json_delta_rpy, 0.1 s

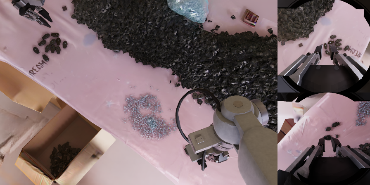R 480 -204 61, 0 0 -100, 58 81 0, 22. L 565 490 75, 21 -41 -89, -89 -45 0, 23. Camera 189 -161 953, 35 24 -91, 57 -82 0

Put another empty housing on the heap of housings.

{"right": {"position": {"x": 15.4, "y": 3.0, "z": 0.6}, "rotation": {"roll": -0.2, "pitch": -1.0, "yaw": -0.1}, "grip": 0.00}, "left": {"grip": 0.24}}
